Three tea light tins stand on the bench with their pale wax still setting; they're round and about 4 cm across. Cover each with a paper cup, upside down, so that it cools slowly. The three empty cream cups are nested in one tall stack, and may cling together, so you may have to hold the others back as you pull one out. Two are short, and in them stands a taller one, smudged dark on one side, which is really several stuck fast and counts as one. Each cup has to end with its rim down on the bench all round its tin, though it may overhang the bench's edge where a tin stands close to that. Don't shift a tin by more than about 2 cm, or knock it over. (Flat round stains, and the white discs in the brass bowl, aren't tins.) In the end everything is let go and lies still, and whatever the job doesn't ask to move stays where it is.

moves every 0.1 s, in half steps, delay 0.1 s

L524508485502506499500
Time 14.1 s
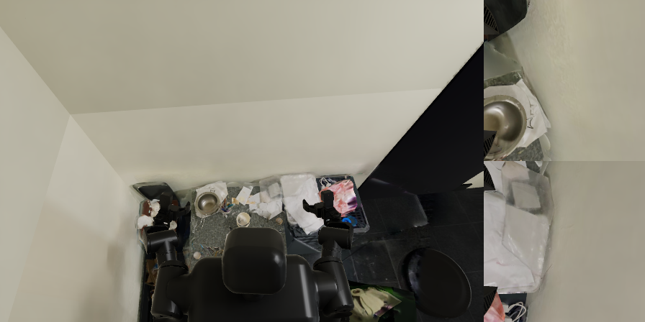C558 R595819394478559577596499528094e586781266 L429822391520559578597500476095e445783263

L550518469502512499500
L565528459500516497500e482490446
L544518472502512499500e466488461
L537518470501512502500
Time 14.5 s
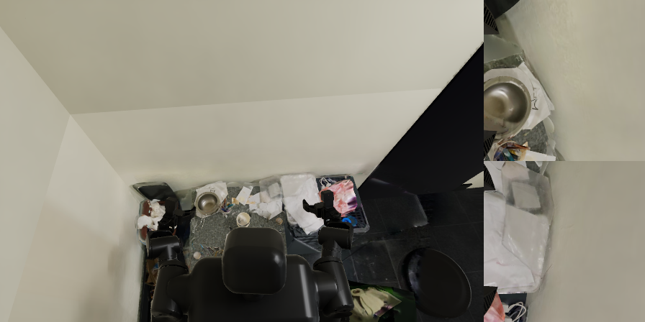C558 R595819394478559577596499528094e586781266 L437824386526557578595499469095e444782257

L553520467502514499500
L565526459500516497500e476484460
L544518472499510498500e464484471
L540518470498510501500
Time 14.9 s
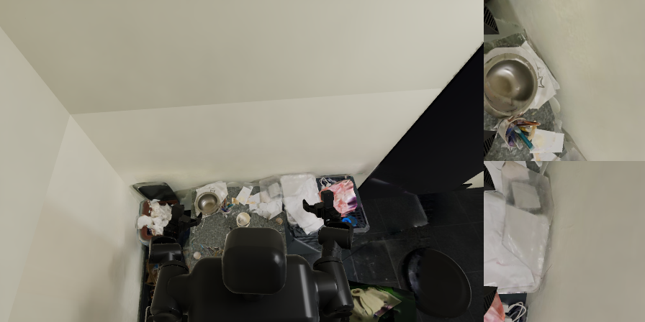C558 R595819394478559577596499528094e586781266 L447828380533556576592499461095e440780250

L555518465503514500500
L564526457502516499500e479484470
L540522470499510498500e470486484
L540520470500512500500
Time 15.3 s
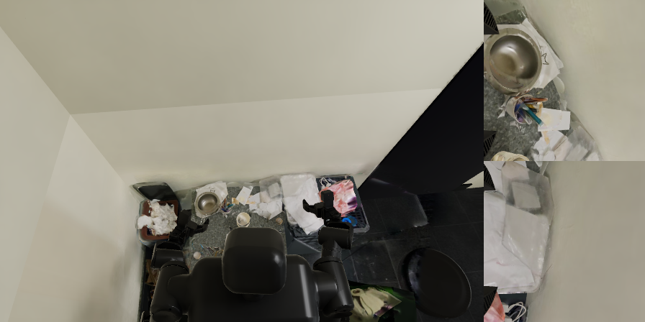C558 R595819394478559577596499528094e586781266 L456831374539555574588499453095e437777245

L553522467502514499500
L564530457500516497500
L540520473500510500500e482492492
L541522477500510500500e479494500
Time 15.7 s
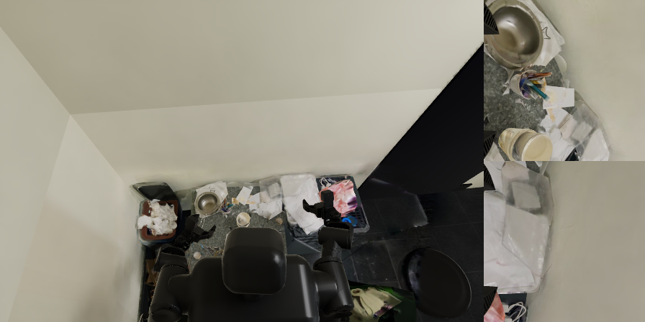C558 R595819394478559577596499528094e586781266 L466835368546553571584499446095e435776242

L555526478502516499500
L568534472500518497500
L565536483502516499500
L567538489502516499500
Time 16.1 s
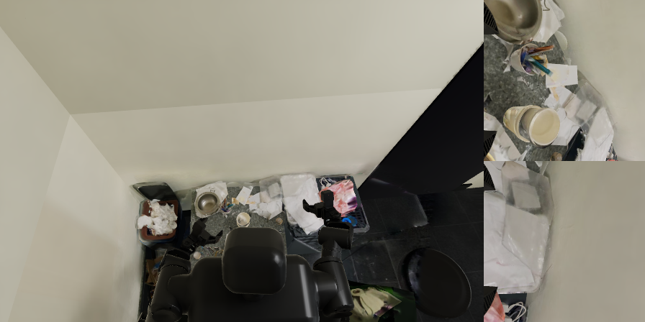C558 R595819394478559577596499528094e586781266 L477840364553552567578500438095e433776243

L563536493502516499500
L541524496500510500500
L534520499500508500500
L535520501502508499500e493506525
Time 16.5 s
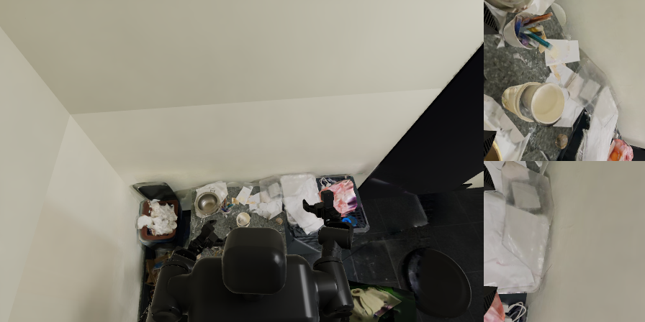C558 R595819394478559577596499528094e586781266 L487846363559551562572500431095e434778248

L534520499502508499500e491504526
L524518497500506500500
L521512500500504500500
L517510501500504500500
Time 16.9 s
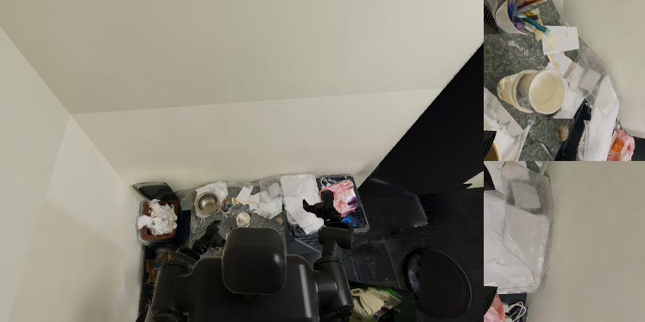C558 R595819394478559577596499528094e586781266 L493849362562550560569500428095e434779251

L514508501
L513510499500504500500
L517508498e492500515
L516508500502504499500e490500516
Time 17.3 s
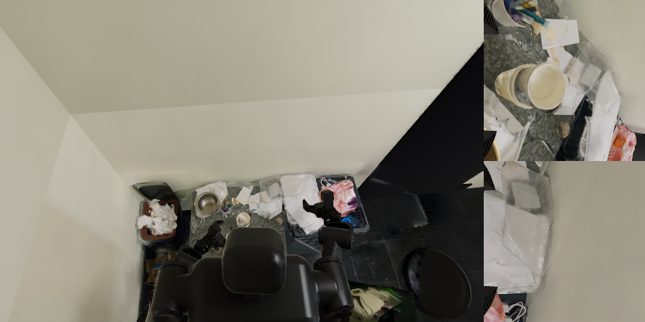C558 R595819394478559577596499528094e586781266 L496851363564550559568500427095e435779253

L510506499
L503506497
hold
hold
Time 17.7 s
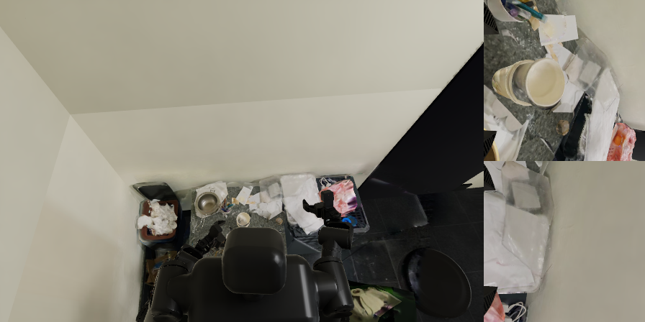C558 R595819394478559577596499528094e586781266 L497851363565549558567500426095e435780256

hold
L519520513
L536538529
L534530529
L529524527501500502495
L528526529500500503495
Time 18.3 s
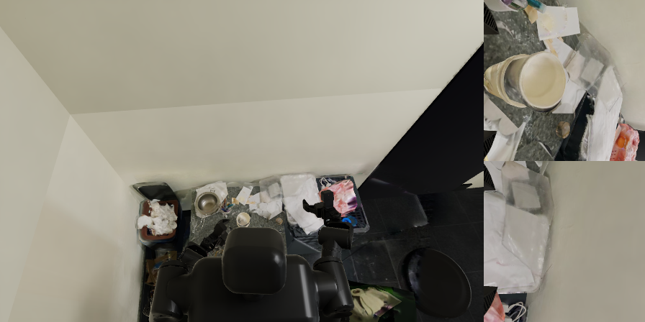C558 R595819394478559577596499528094e586781266 L502857367565549558567500426094e439782262

L534524526e511504549
L519512518e495500537
L513512512500502500494
L513512512500502500494
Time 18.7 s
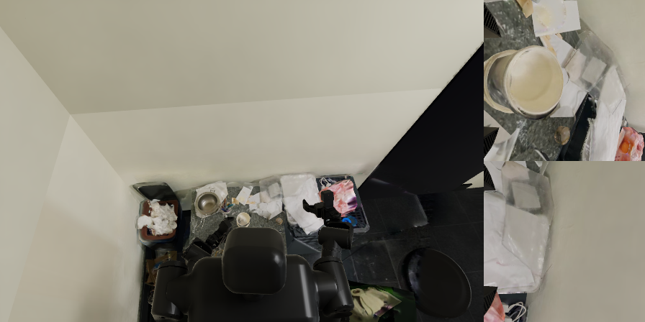C558 R595819394478559577596499528094e586781266 L507861371564550558567500426089e441783269

L516510512500500500495
L515508511
L512508511e497498524
L509508511e494498527
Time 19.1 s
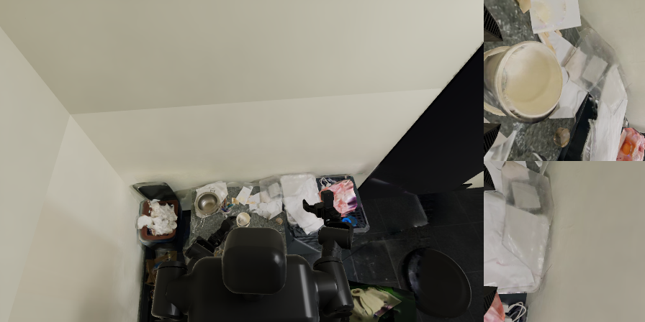C558 R595819394478559577596499528094e586781266 L510863374565550558567500426084e443783273

L509508508
L511508506
L508502506500500500494
L504500505500500500494
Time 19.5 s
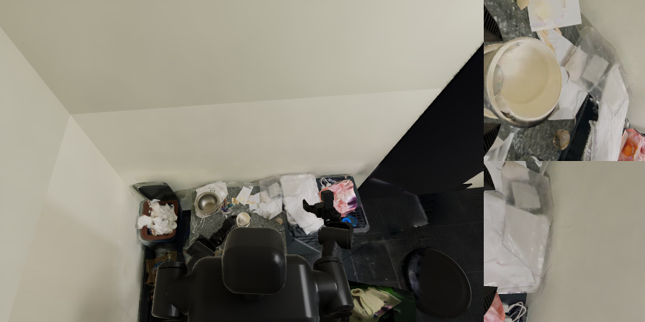C558 R595819394478559577596499528094e586781266 L512864375565550558567500425084e444783277

L501500502500500500487
L501500502500500500487
L501500502500500500487
L501500502500500500487
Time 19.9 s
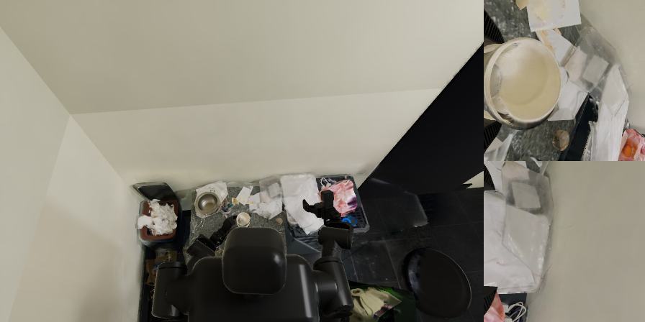C558 R595819394478559577596499528094e586781266 L512865375565550558567500425071e444783277

L502500499500500500487
L502500499500500500487
L500500500500500500494
L500500500500500500494
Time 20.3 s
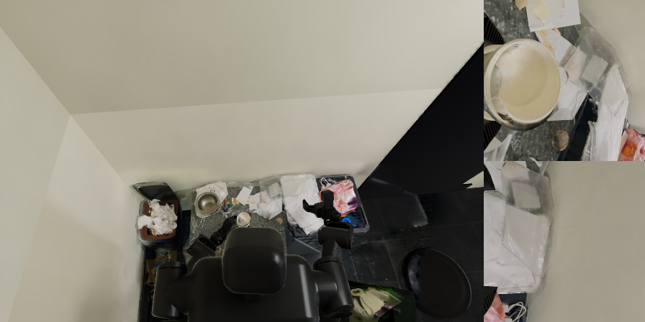C558 R595819394478559577596499528094e586781266 L512864376565550558567500425066e444783277

L500500500500500500494
L500500500500500500504
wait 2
R485502495497500508500 L497470497
R470504490495500518500 L495440497
R461502489494500521500 L490420501
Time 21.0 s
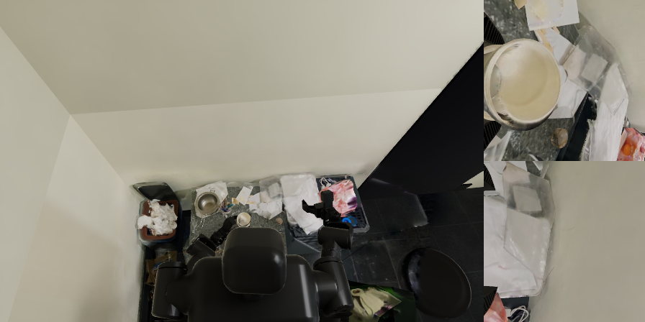C558 R593820393475560576596504528094e586781266 L512861375564551557566500425067e442783275

R479500494496502511500e525494492 L494450502
R469500492496502517500e528494489 L494460500496492493500
R456508480491500524500 L489460496488484486500
R443510478491500529495 L485460498483478480500e488496471
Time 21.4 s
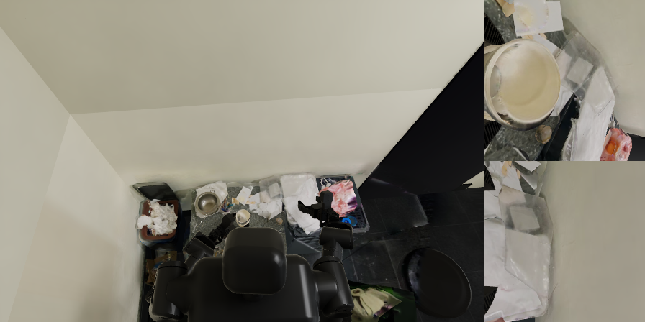C558 R586820391468559574595518527094e587781265 L511851374564550558569496428067e438782269

R444506482492500531495 L485472498480474477500e493498474
R444504482491500532495e500500494 L483480496482474479500
R446506481490502530500e508498493 L486482496480476477500
R450512477490500528500 L487480498480474477500
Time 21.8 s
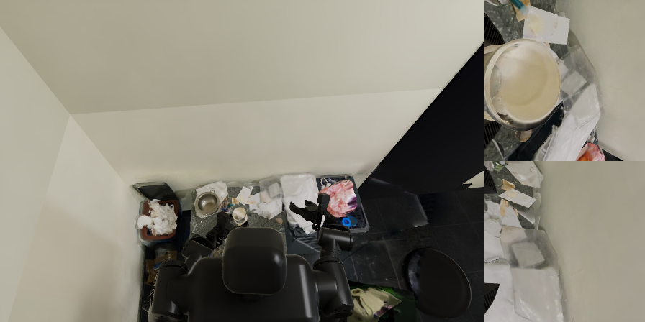C558 R574821387455554571588541525090e583782265 L508846374561549562578475443067e437782263

R446512478490500530500 L486478499479474479500
R447512480490502530500 L486480496480474477500e506498476
R446508481490502530500e495500494 L483480499480474477500e501498480
R444508482490502530495e503498492 L485482495479474479500
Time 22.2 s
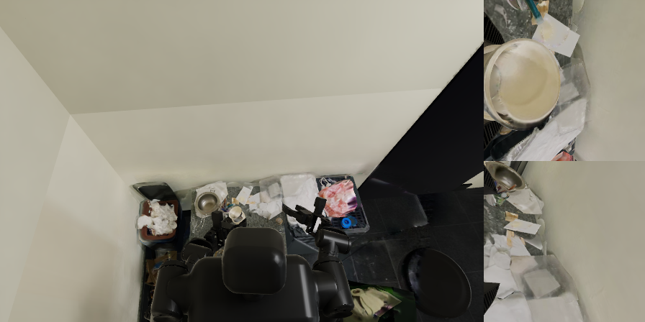C558 R563823383444548567577561521089e580782264 L506842373557549566581454464067e441782258

R449514478488500529495 L486478499482474479500
R443512478490500530494 L487478498480474477500
R445510479490500530500 L485482498480474477500e500496484
R445510479490502530500e498500491 L483480499480474477500e492496488
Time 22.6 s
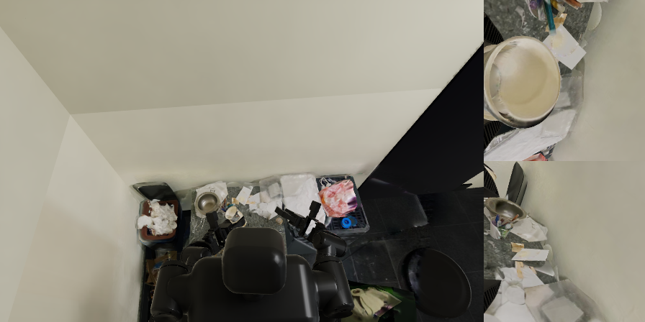C558 R551825379434539564562577516084e578782263 L504838372552551569577438487067e445782253

R446508481491502532500e505498490 L485484495480476480500
R446518475488500529500 L488480495480474477500
R442512479490500530500 L486480496480474477500e507496483
R439508479490500530495 L485482498479474479500e495496488
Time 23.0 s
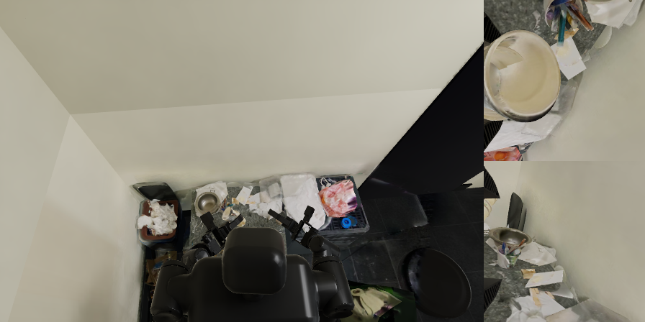C558 R540826375427528563543590510083e576782261 L501835371548553570566426511067e447781250

R443512478490500530495 L486482496480474480500
R443512478488500532494 L490480495480474477500
R442510479488500532500 L486480496480474477500e507496486
R440508483490500530500 L483482499480474477500e496496490
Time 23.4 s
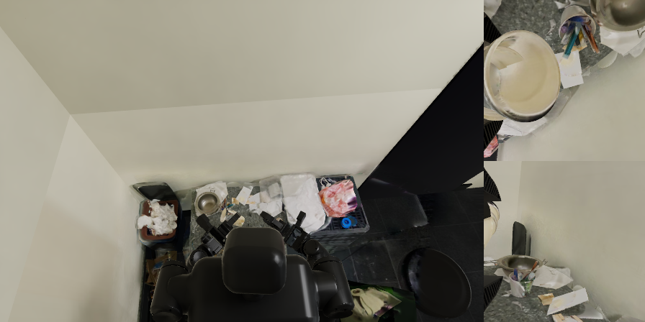C558 R528827372423515562521598503078e575782261 L499831370543557570549420534067e450781247

R440504486490500530500 L490482495482476479500
R444498491490500528500 L495482494482478479500
R452496494491500524500 L489484496484480482500e499498493
R460496497495500518500 L487488501488482486500e480498499
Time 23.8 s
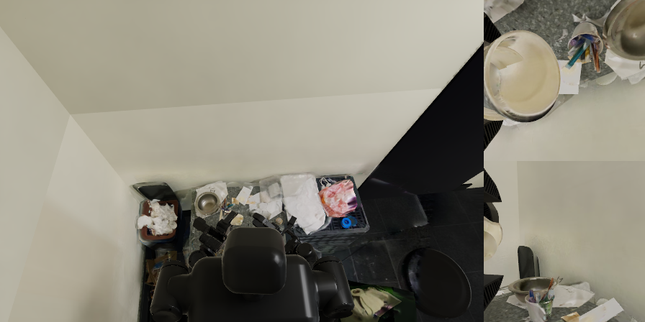C558 R517827369421503562500600496077e574783263 L497828369540560569530420553067e453780244

R476500497498498510500 L497494497495492494500
R482498497497498508495e519500507 L503492497495494494500
R483496499496500511495e522500507 L497494497493492492500e477498504
R478502496497498508500 L497492500495492491500e467498508
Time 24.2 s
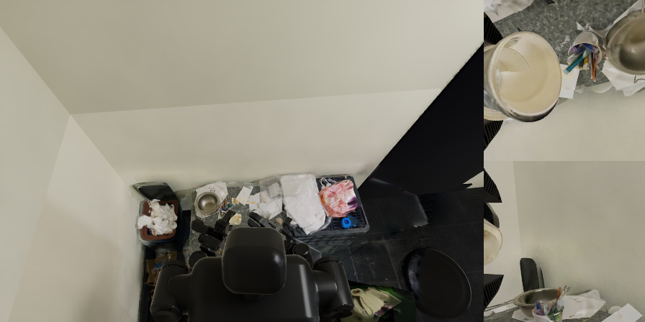C558 R513825369421497562491599494075e575783264 L495827369538562568520422559067e451780244

R479500497497500508500 L499494498496496495500
R484496500498500507500 L502492499496496495500
R483498499498500507500e522500510 L498492501495494494500e475500508
R484496500497500508500e529498512 L497494500495492494500e465498512
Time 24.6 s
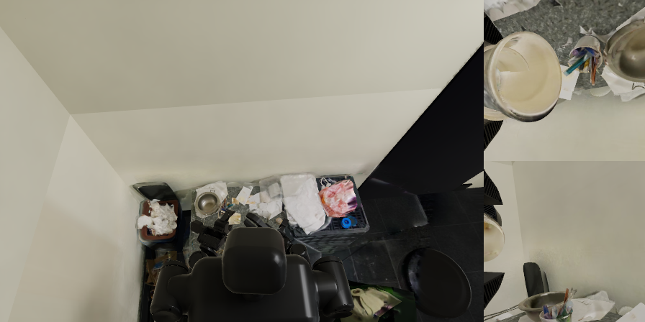C558 R509825369422494562486599492073e575783266 L495826369538563568514424563067e447780245

R485506492 L500494500
R492502497 L506496500
hold
hold
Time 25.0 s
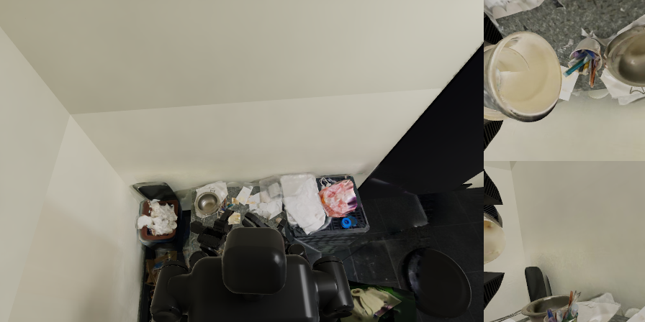C558 R507825369421492561483598490073e578783267 L495825369537563568511424565067e443779246

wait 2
R486500499500500500495
R473498500501500502495
R469496498501500502495
R483498499e519498507
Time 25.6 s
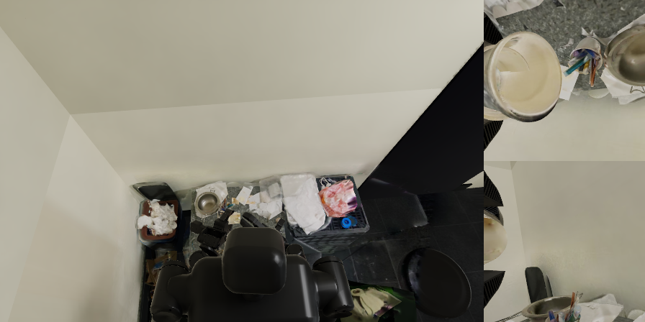C558 R504825369422492562483598491069e577783267 L495825369537563568511424565067e443780246

R486498499500500500494e529498509
R482502495500496497495
R479498494
R484498500
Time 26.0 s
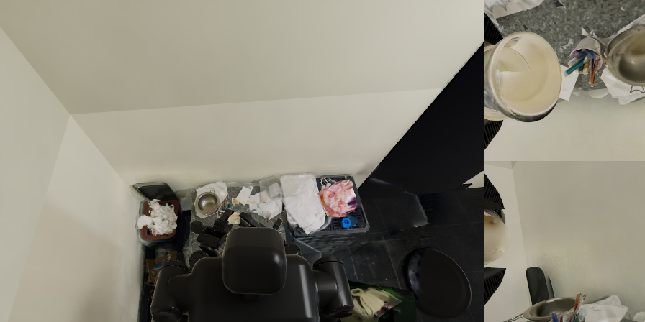C558 R502824369422492561483598491064e580783268 L495825369537563568511424565067e443780246

R483498499e515498511
R483498499e522498513
R488502495500498500494
R493500495498498501494
